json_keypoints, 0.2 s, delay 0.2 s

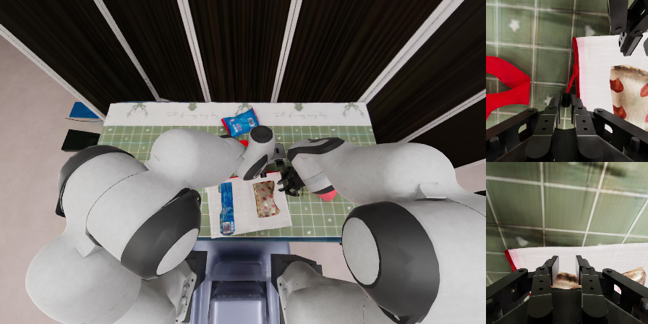R 373 -184 26, -8 49 -87, -99 -14 1, 24. L 451 -95 28, 1 -10 -100, -99 -12 0, 12. Camera 153 -18 855, 37 1 -93, 4 -100 0
{"right": {"points": [382.1, -242.5, 130.8, 394.8, -180.9, 26.3, 351.2, -187.2, 26.5]}, "left": {"points": [449.0, -83.6, 147.1, 434.7, -97.3, 27.6, 466.3, -93.4, 27.6]}}

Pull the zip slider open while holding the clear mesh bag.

{"right": {"points": [381.9, -242.4, 122.5, 396.1, -181.7, 17.5, 352.1, -188.0, 17.4]}, "left": {"points": [440.4, -16.7, 158.8, 431.3, -30.1, 39.5, 451.3, -27.7, 39.4]}}
